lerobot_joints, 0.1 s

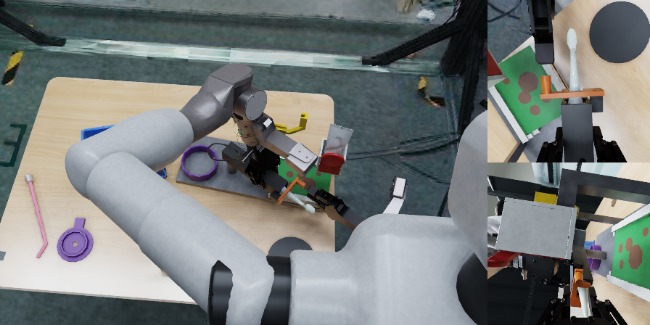R joints -3 8 -37 -66 76 10 33, 356 113 108, 57 82 0, 11 -8 -99, 22. L joints -67 48 95 -81 0 -7 -65, 389 216 105, -15 -22 -96, -81 59 -1, 37. Camera -147 225 1115, 49 4 -87, 8 -100 0
{"right_j1.pos": -3.1, "right_j2.pos": 7.5, "right_j3.pos": -37.2, "right_j4.pos": -65.5, "right_j5.pos": 75.7, "right_j6.pos": 9.6, "right_j7.pos": 33.4, "right_grip.pos": 31, "left_j1.pos": -66.6, "left_j2.pos": 48.4, "left_j3.pos": 95.5, "left_j4.pos": -80.9, "left_j5.pos": -0.5, "left_j6.pos": -7.5, "left_j7.pos": -65.4, "left_grip.pos": 53}

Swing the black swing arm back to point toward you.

{"right_j1.pos": -6.9, "right_j2.pos": 10.6, "right_j3.pos": -36.2, "right_j4.pos": -75.6, "right_j5.pos": 76.9, "right_j6.pos": 10.9, "right_j7.pos": 28.2, "right_grip.pos": 22, "left_j1.pos": -68.1, "left_j2.pos": 48.5, "left_j3.pos": 97.5, "left_j4.pos": -80.8, "left_j5.pos": -1.5, "left_j6.pos": -7.4, "left_j7.pos": -64.5, "left_grip.pos": 53}
